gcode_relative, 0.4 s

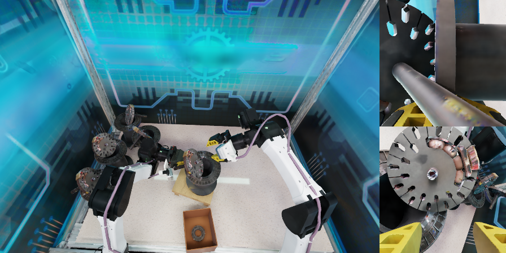R 352 -30 318, -2 84 -54, 55 46 70, 44. L 351 58 236, -20 -98 -1, 13 -2 -99, 13. Camera -59 43 895, 68 3 -73, 5 -100 1

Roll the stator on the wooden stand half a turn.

T1 G91 G1 X0.0 Y0.0 Z0.0 A0.1 B0.3 C0.1 S42.8
T2 G91 G1 X0.0 Y0.0 Z-0.5 A0.0 B0.0 C0.0 S0.0
